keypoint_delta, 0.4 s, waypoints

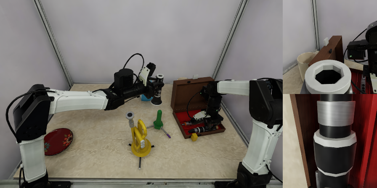R 374 621 463, 4 97 -23, -17 24 96, 34. L 83 371 529, 87 6 50, 50 -1 -87, 34. Camera 659, 0 64 77, 100 0 0

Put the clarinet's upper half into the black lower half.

R500509502498504515503496488 L507477468504489482518487475
